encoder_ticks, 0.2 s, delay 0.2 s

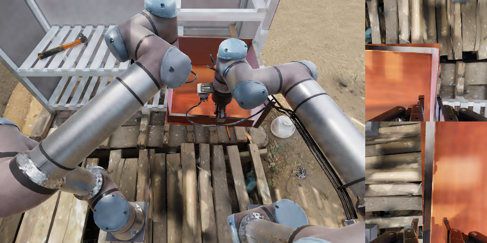R joints 105 -103 102 -89 -90 106, 344 -78 461, 0 0 -100, 100 1 0, 38. L joints 44 -99 85 -81 -84 -45, 420 108 566, 14 0 -99, 0 100 0, 20. Camera -109 36 1076, 57 4 -82, 3 -100 -3
3243,871,3212,1034,1029,3249,38,2553,921,3014,1128,1087,1541,20

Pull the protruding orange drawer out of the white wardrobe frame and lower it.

3233,880,3126,1097,1019,3193,53,2550,924,3008,1128,1087,1538,0
